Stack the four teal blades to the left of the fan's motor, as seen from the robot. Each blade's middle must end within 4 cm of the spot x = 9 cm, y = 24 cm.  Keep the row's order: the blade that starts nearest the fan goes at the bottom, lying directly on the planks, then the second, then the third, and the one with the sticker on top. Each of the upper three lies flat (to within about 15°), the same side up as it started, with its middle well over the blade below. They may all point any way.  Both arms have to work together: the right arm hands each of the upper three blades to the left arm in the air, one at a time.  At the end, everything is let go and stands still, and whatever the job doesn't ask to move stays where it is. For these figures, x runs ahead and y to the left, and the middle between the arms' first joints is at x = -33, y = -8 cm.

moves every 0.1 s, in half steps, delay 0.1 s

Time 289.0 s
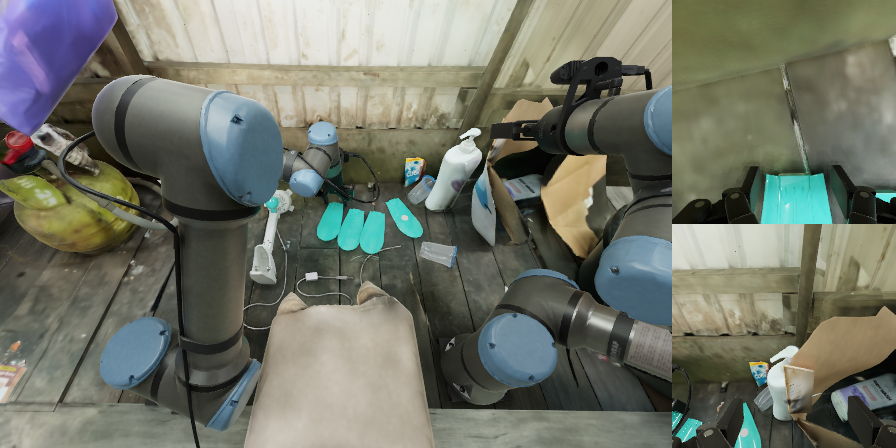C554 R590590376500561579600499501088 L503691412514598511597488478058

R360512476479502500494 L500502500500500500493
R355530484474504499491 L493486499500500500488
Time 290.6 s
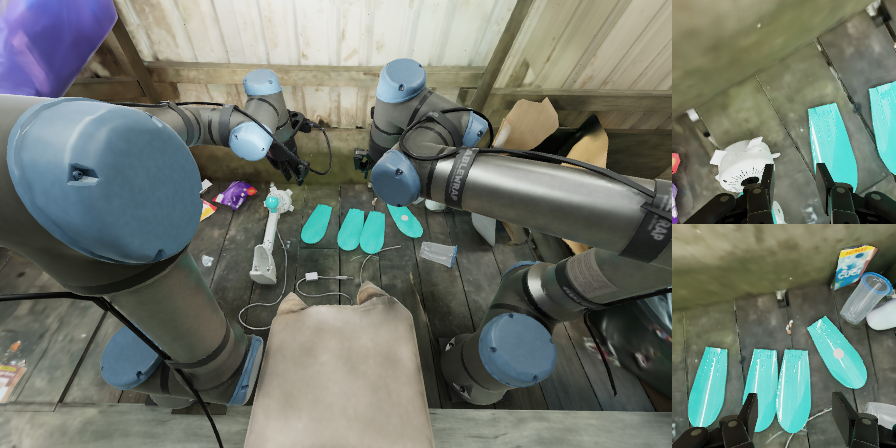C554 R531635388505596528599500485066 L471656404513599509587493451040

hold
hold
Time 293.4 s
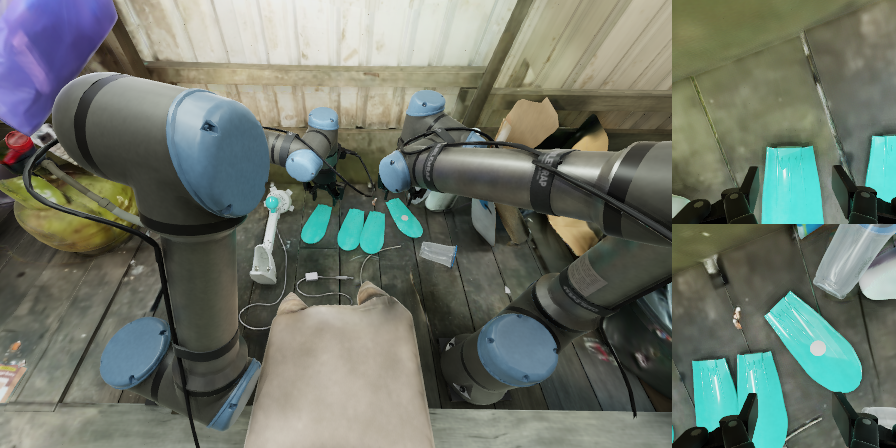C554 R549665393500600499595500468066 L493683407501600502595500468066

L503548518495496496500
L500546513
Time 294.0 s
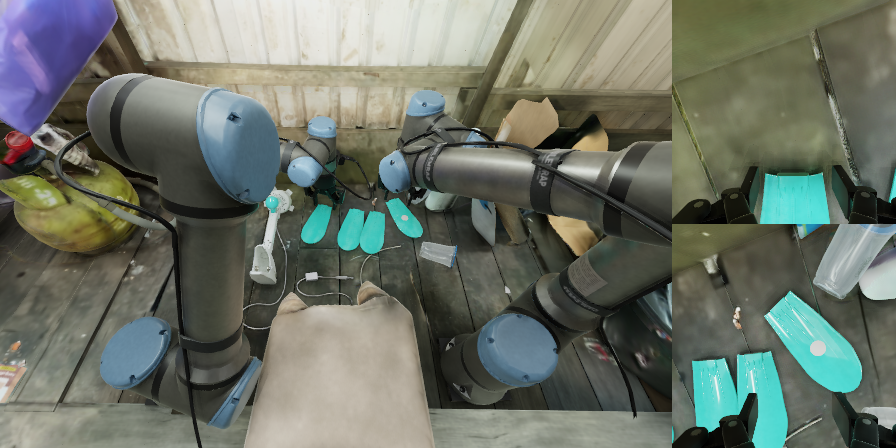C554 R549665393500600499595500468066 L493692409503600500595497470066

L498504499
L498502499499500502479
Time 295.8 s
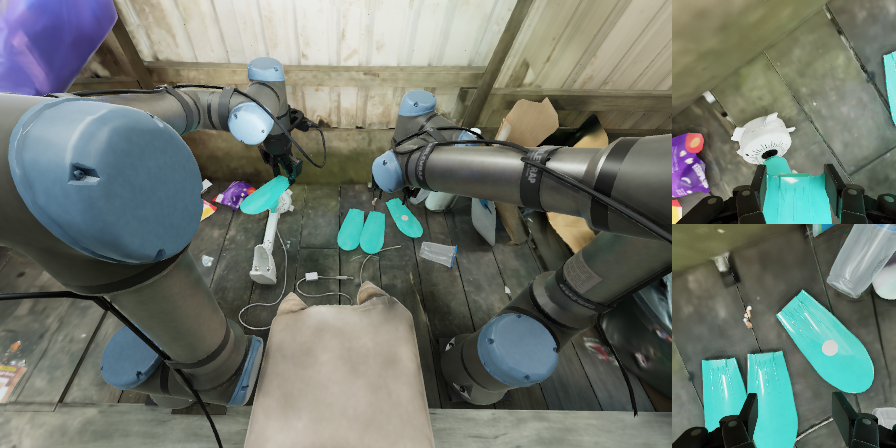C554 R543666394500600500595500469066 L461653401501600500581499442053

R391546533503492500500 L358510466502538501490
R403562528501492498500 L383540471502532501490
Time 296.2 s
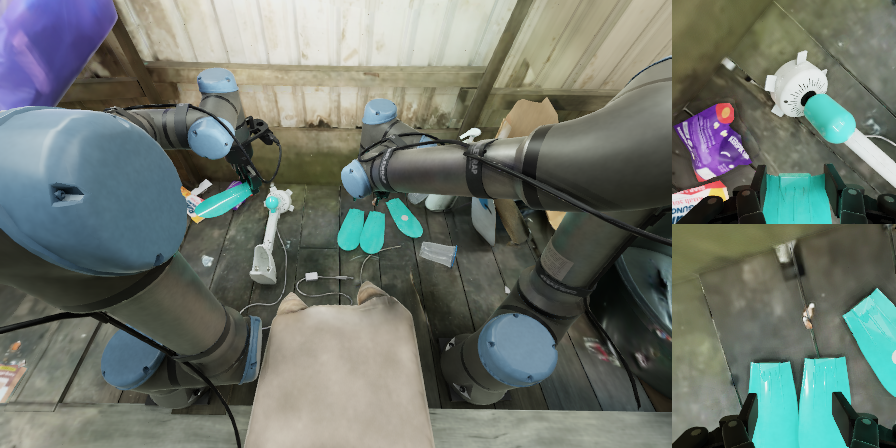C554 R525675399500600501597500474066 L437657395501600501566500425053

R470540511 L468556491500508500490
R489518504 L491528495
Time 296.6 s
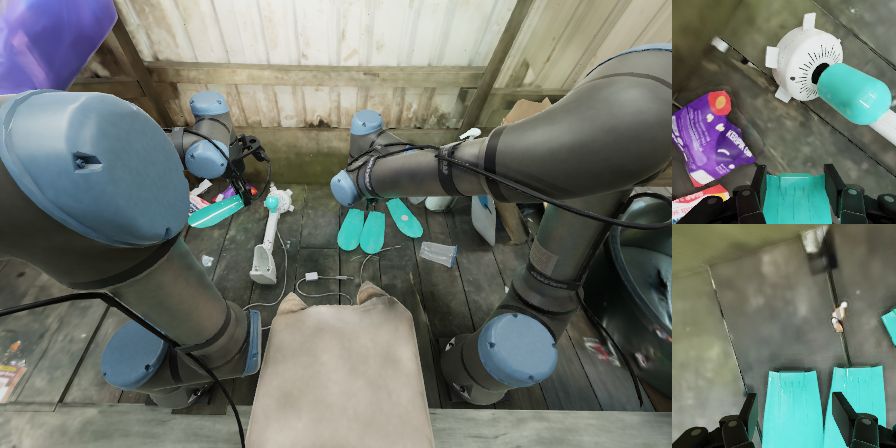C554 R520681401501600501597500475066 L431666394501600502562501422053

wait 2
R500506506 L500516500
R502514510 L500530500
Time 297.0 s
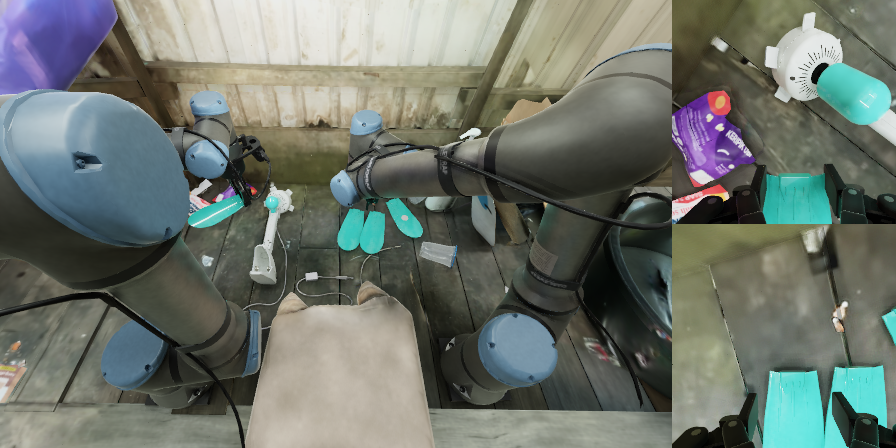C554 R520682401501600501597500475066 L431666394501600502562501422053

R504532517503500497500 L500570500
R504544517 L500596497
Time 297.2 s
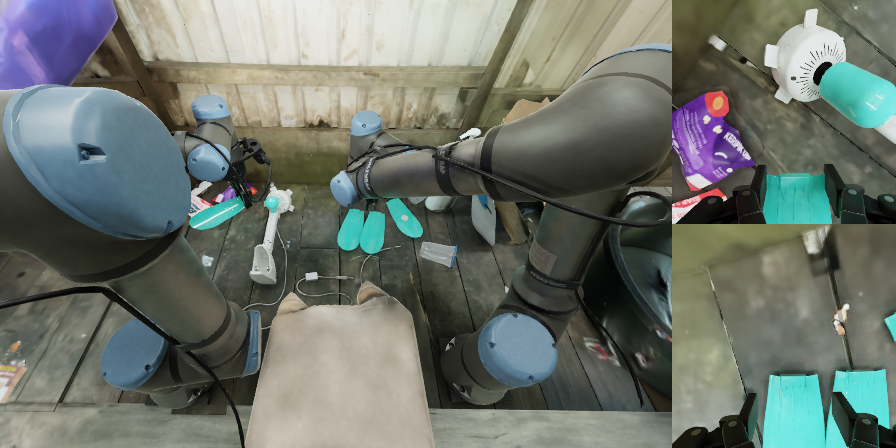C554 R520683402501600501597499475066 L431670394501600502562501422053

R502544513 L500604497
R502534504 L500588497
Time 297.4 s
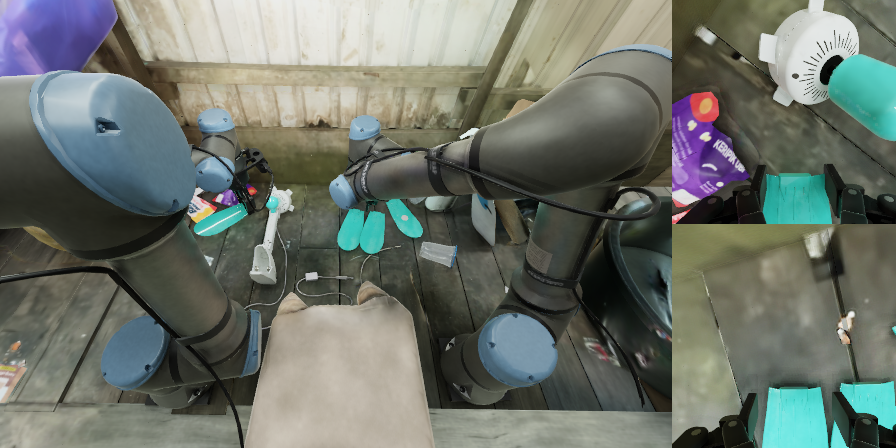C554 R520687403502600502597499475066 L431679394501600502562501422053

R500520500 L500558500
R500514500 L500536497
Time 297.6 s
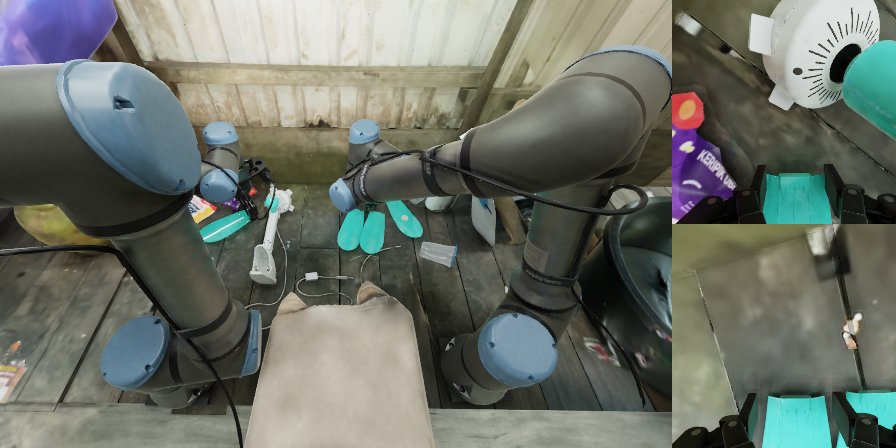C554 R520690404502600502597499475066 L431686394501600502562501422053

R500506500 L500514500500500500520
L500508497500500500520
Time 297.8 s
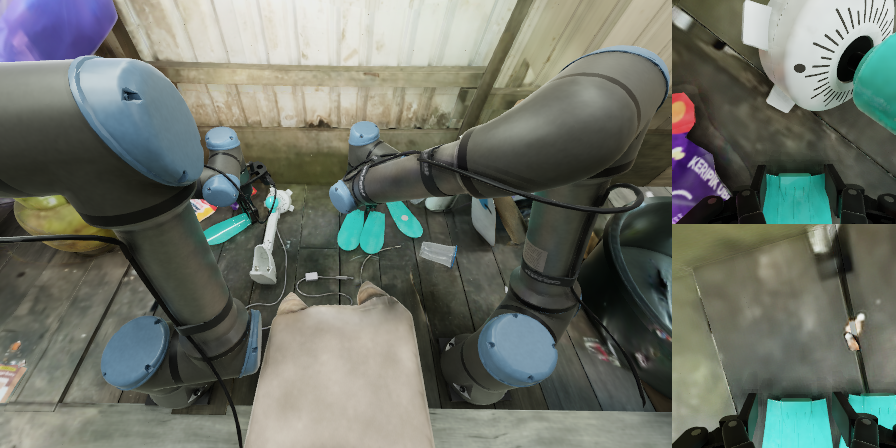C554 R520691404502600502597499475066 L431689394501600502562501422053

R501502498498500499479 L500502500500500500520
R501502498498500499479 L500500500500500500511
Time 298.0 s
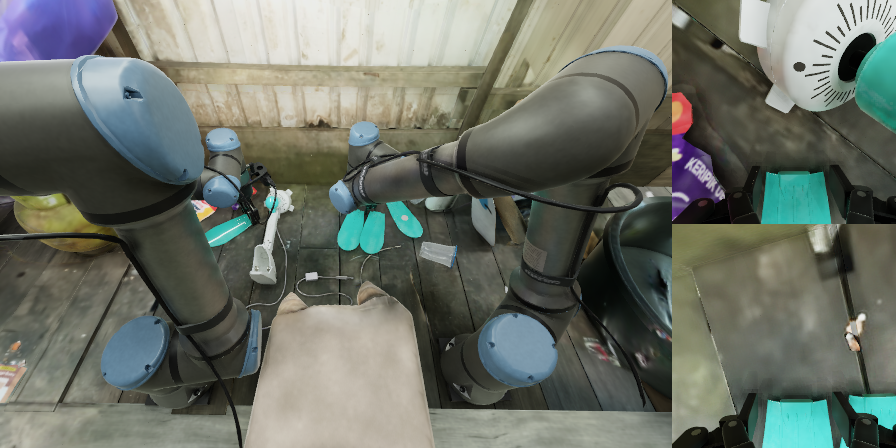C554 R520691404502600502597499475065 L431690394501600502562501422067

R500500500500500500481 L500482500
R499500502500500500493 L500464500
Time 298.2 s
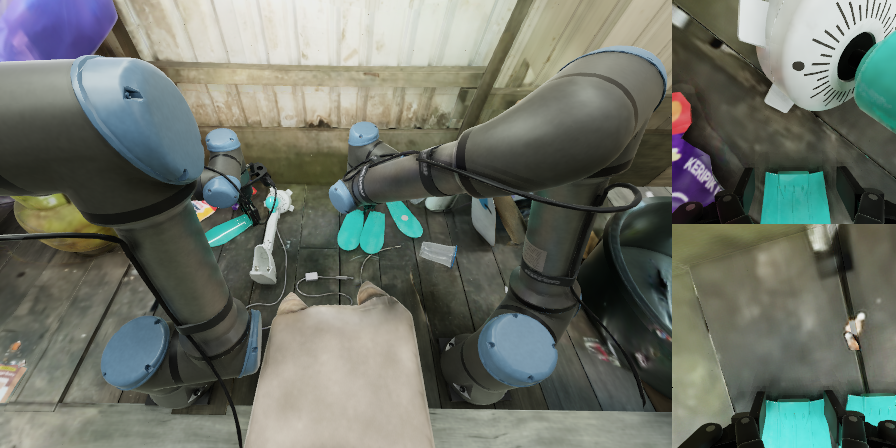C554 R520691404502600502597498475052 L431690393501600502562501422073

R493484502500500500488 L503418500
R487466502500500500488 L505388497503500497500
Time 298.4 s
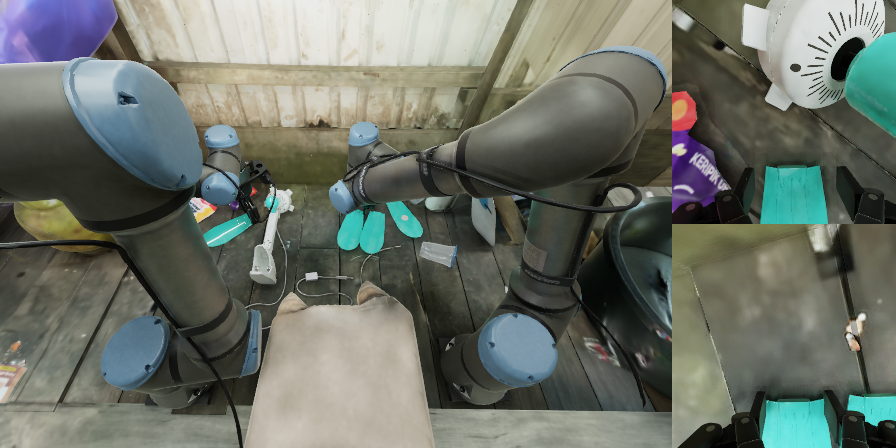C554 R520691404502600502597498475052 L431686393501600501562500422073

R480420499502508501488 L512358492505500494508
R475388495502514501490 L518354489508500491508
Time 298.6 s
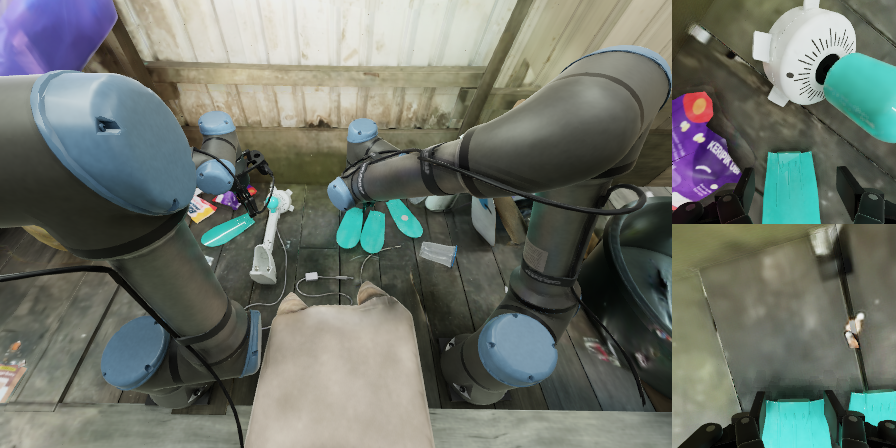C554 R519687404503600501597498475052 L432675393502600502562500422073

R462364483502528501490 L543362468518502479514
R450364476501538498490 L564376452527502468507
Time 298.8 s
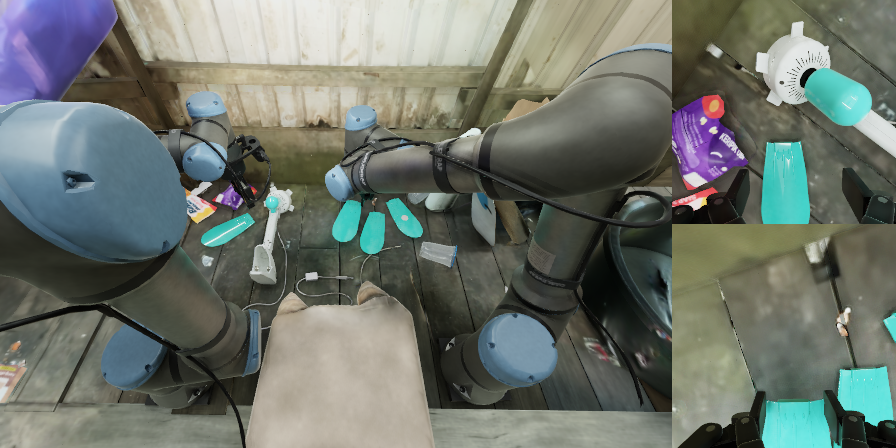C554 R517677403502600502595498469052 L434661391506600505562500422081

R433390464501554498490 L589412429535504456507
R425416462503562500490 L600440423536504452500
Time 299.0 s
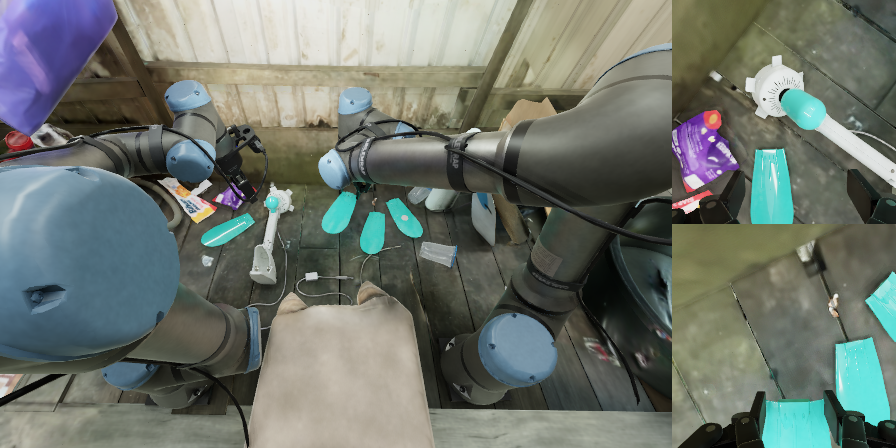C554 R512665401503600502590498457052 L441651386517597514562500421087

R423450458503564500490 L602470421537506450500
R427460462503560500490 L595478426536504452500
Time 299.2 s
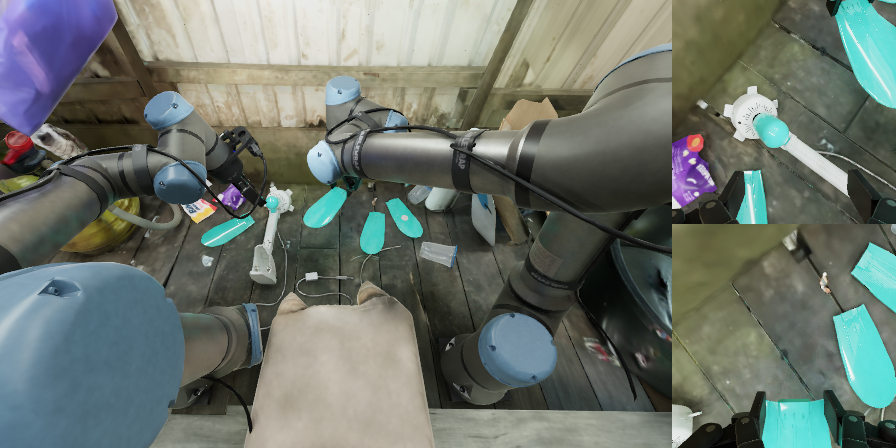C554 R505658397504600502579498439052 L451646379533591525560500420088

R445476472500546500490 L568490445527504465500
R462484480500532500490 L547494461518502476500
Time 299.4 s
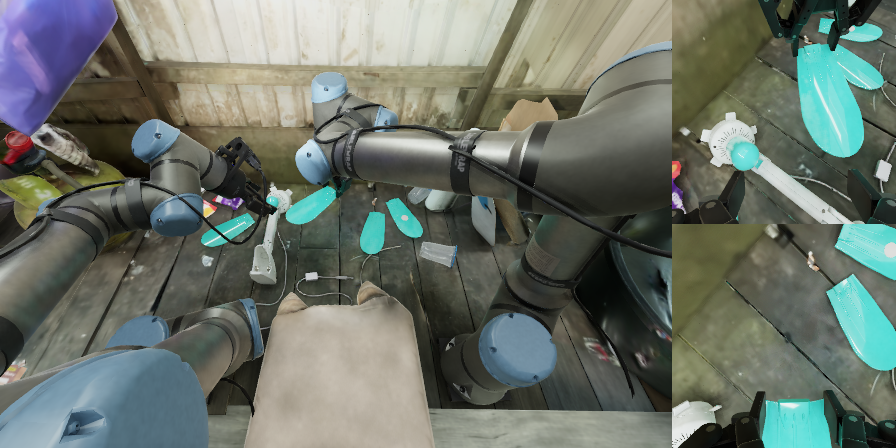C554 R499655393504600502567498426052 L459644372546582534559500419088

R484494491500514500490 L520498486508502491500
R493498496 L508500494
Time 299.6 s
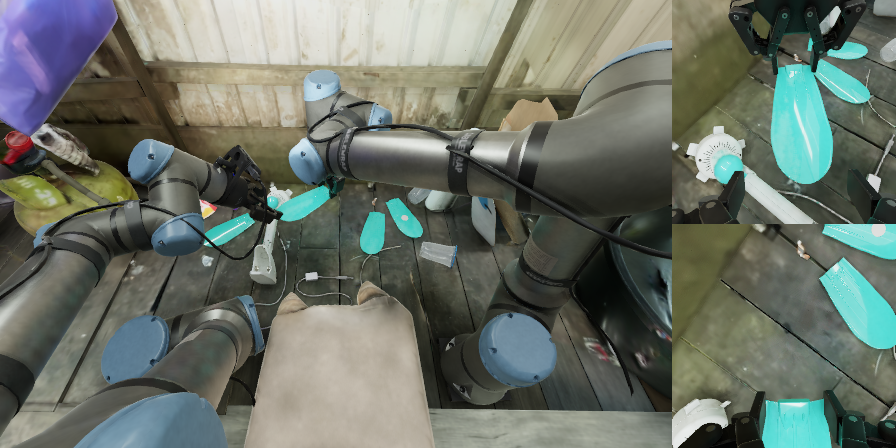C554 R496654392504600501560498420052 L463644369551577537559500419088

hold
hold
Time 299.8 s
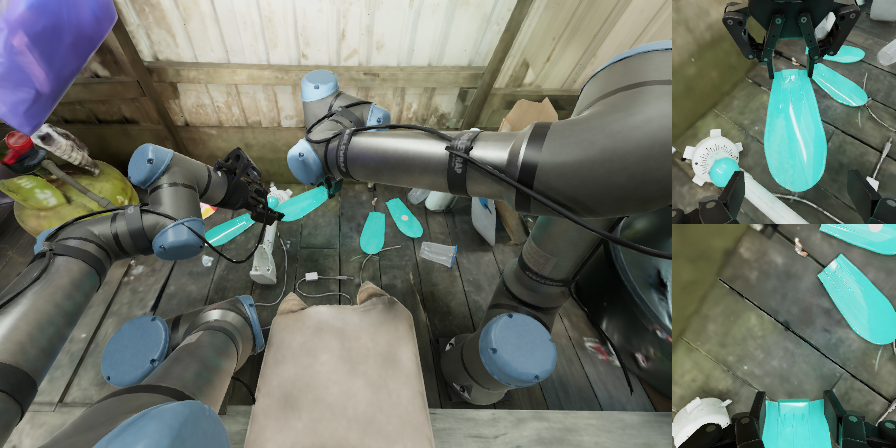C554 R495654392504600501559498419052 L463644369552577537558500419088

hold
L512508508500498500500
L524516515
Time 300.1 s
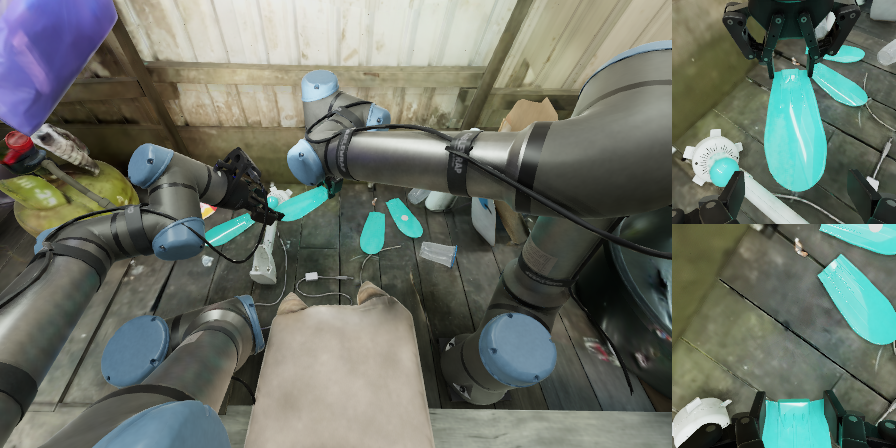C554 R495654392504600501559498419052 L463644369552577538559500419088

L548540527497496497500
L560554535
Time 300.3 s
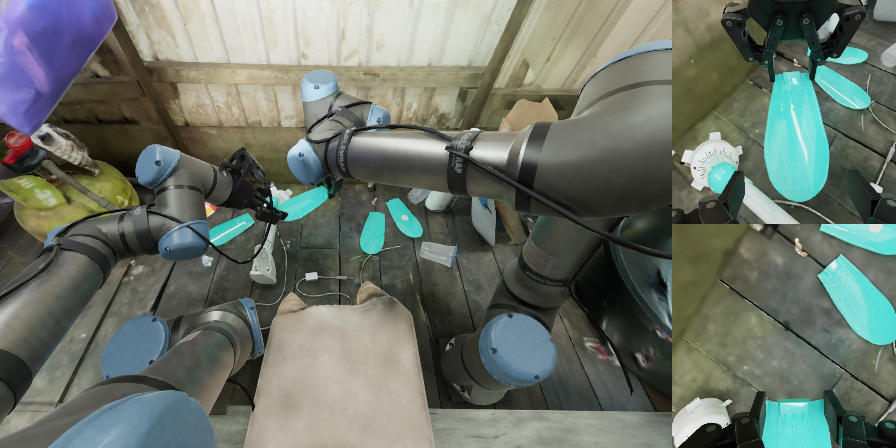C554 R495654392504600501559498419052 L466646371552577538559500419088

L553552530
L536536520
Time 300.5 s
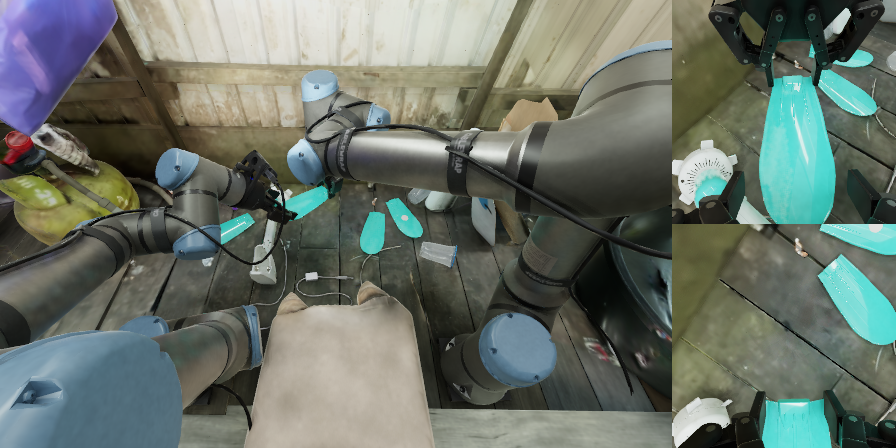C554 R495654392504600501559498419052 L472651375552576538560499420088

L513516509500498500473
L507508504500498500473
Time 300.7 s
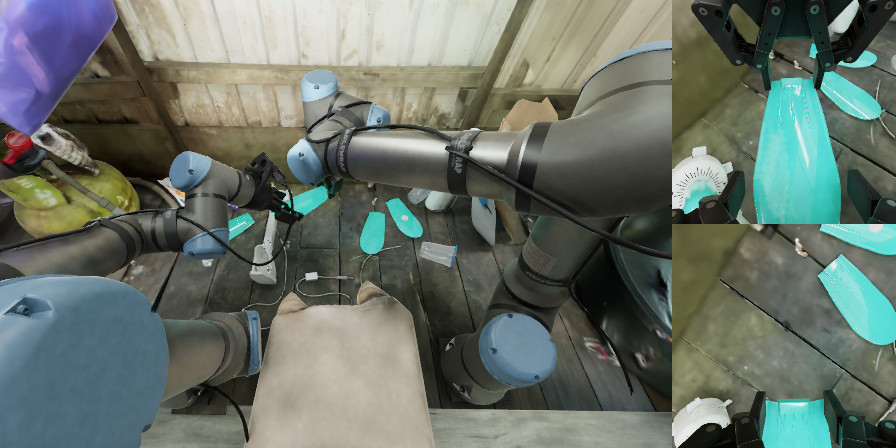C554 R495654392504600501559498419052 L474653376552576538560499420087

L501502498500500500474
L501502498500500500486
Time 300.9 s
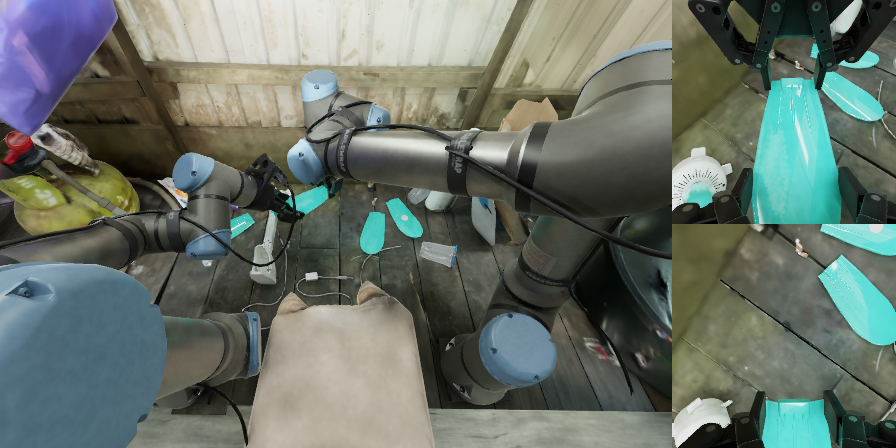C554 R495654392504600501559499419052 L475654377552576539561499421075

L501502498500500500486
L501500498500500500486
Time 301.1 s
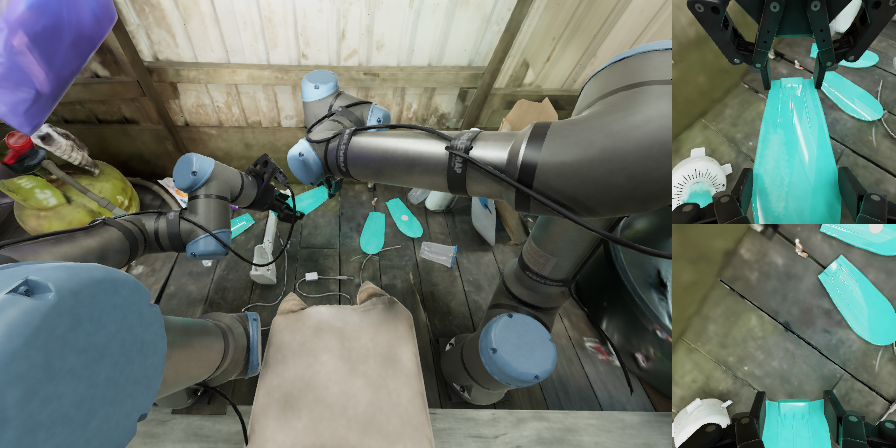C554 R495654392504600501559498419052 L475654377552576539561499420075

hold
hold
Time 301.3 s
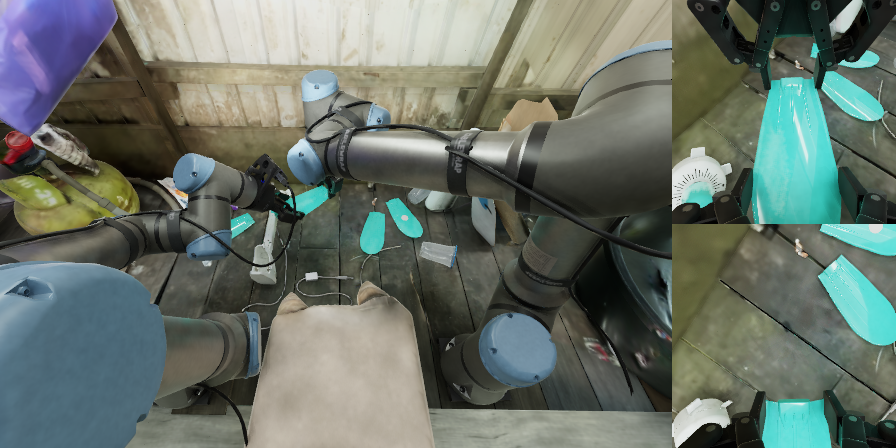C554 R495654392504600501559498419052 L475654376552576539561499421075

hold
R498500499500500500520
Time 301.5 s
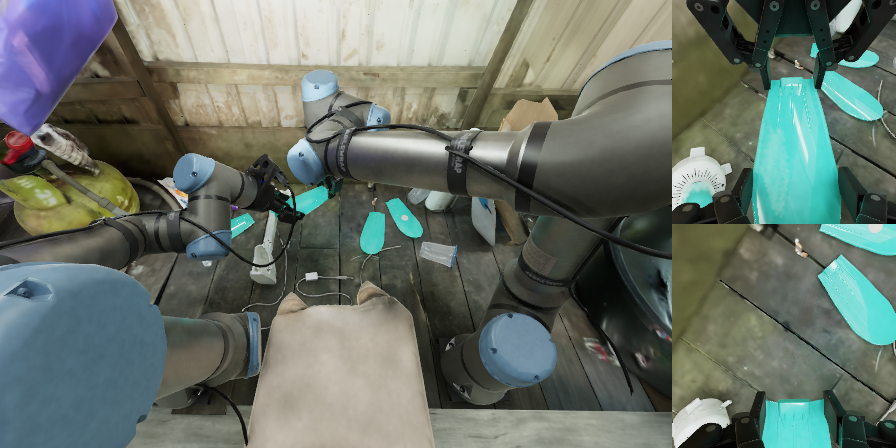C554 R495654392504600501559498419052 L475654376552577539561499420075

R498500499500500500520
R513494509500500500520 L488500492
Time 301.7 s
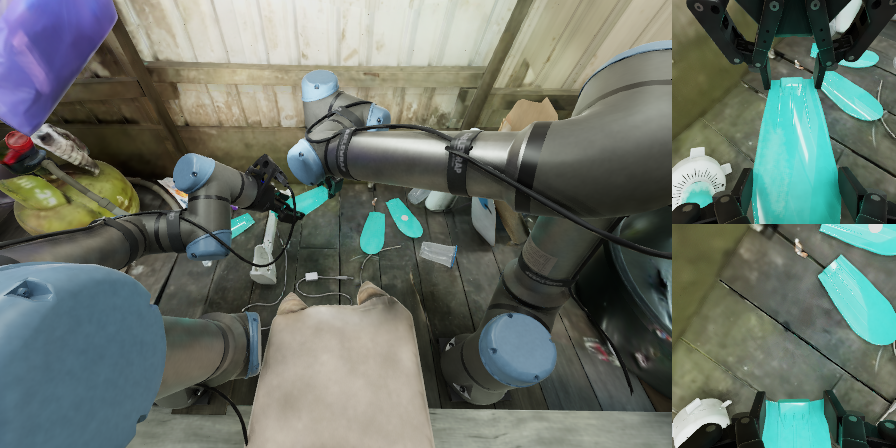C554 R495654392504600501559498419057 L475654376552577538561499420075

R527488521500500500511 L475500484
R569488536500488500500 L439500466
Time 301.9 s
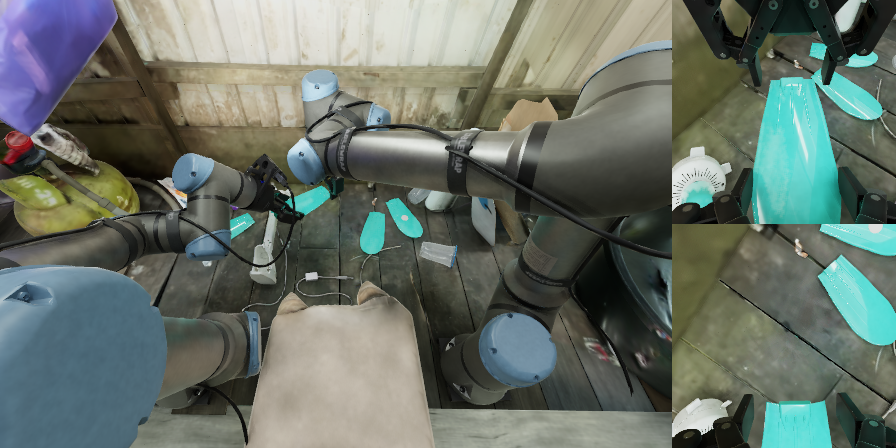C554 R497653393505600501559498419072 L473654375552576538560499420075

R598490542502474501500 L416500457
R620516529500454503500 L384500464500498503490
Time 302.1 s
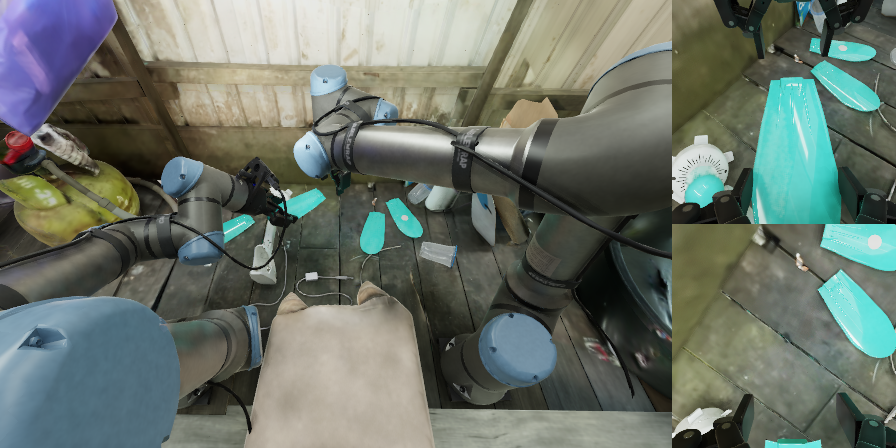C554 R502652396504600501562498422072 L468654372552577538560499420075

R614538511500440503500 L372500475
R610572497497434503496 L360504483502496504490
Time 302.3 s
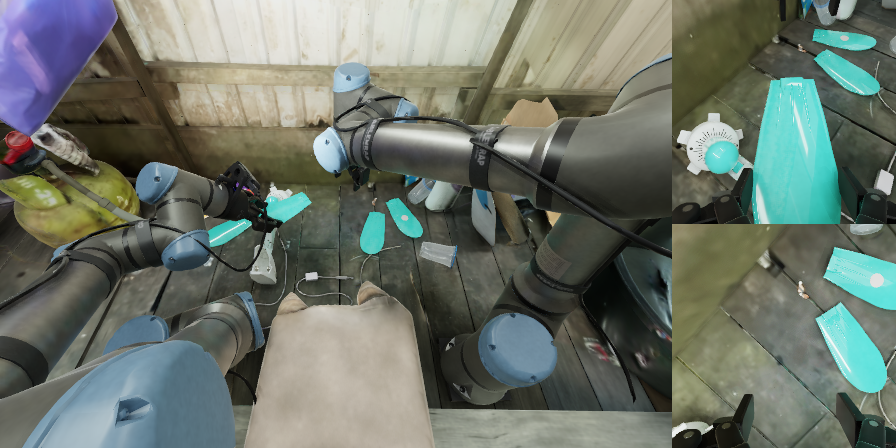C554 R513654399503600502574499432072 L457654369551577538561499421075

R606588496499434502500 L357502486502496504490
R590606496499444502494 L368508485502496504490
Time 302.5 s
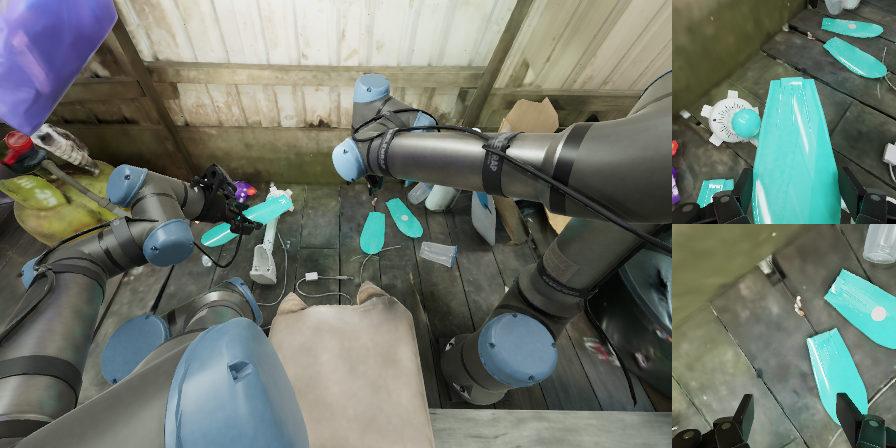C554 R523661398502600502586500450070 L445655367550577539562500421075

R575614496499452502500 L380510484500496503490
R551592496499470502500 L415510485
